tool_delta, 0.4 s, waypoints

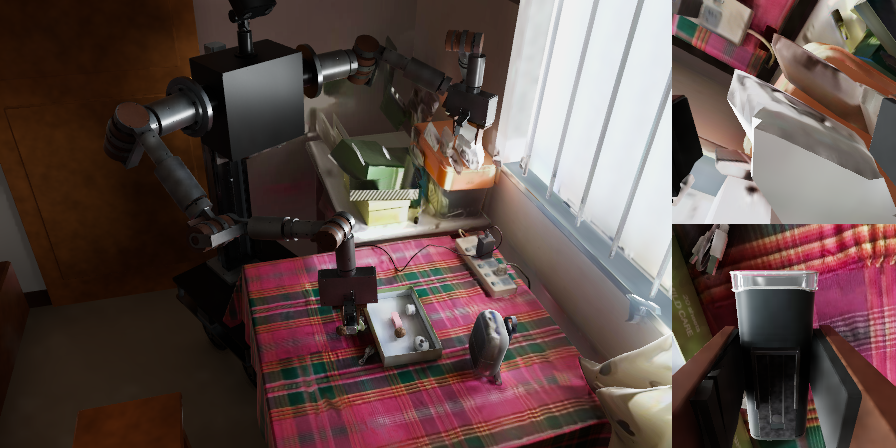R 39 1046 1093, 8 99 -10, -100 8 0, 27. L 400 773 1608, 2 100 1, -69 0 72, 72. Camera 1117, 0 56 83, 100 0 0

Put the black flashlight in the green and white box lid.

R390384484522518446496 L500500500
